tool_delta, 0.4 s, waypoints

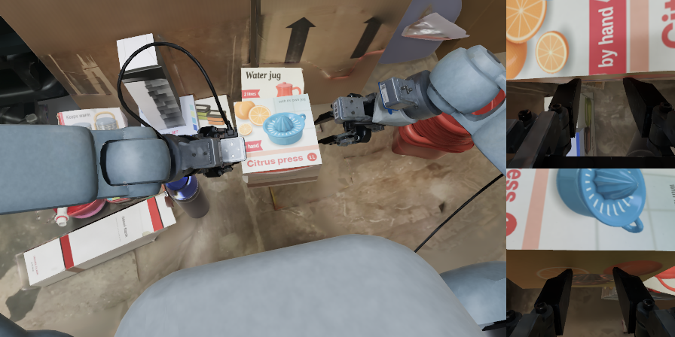R 128 772 300, -63 78 2, -13 -13 98, 36. L -30 782 272, 45 82 36, 14 34 -93, 36. Camera 1180, 0 96 28, 100 0 0

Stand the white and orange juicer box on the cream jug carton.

R514542492501503499499 L520454498501503500499
